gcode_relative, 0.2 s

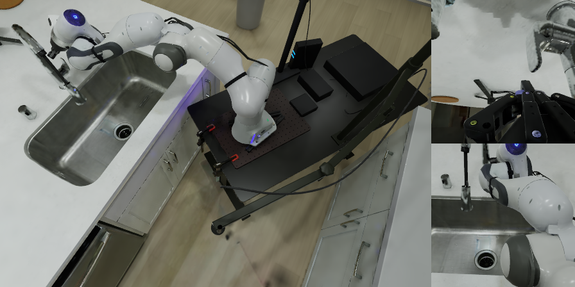R 655 -689 363, 52 -49 -70, 68 73 0, 0. Camera 414 448 1230, -21 -38 -90, -88 48 0

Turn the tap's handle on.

G91 G1 X-5.2 Y5.3 Z-7.8
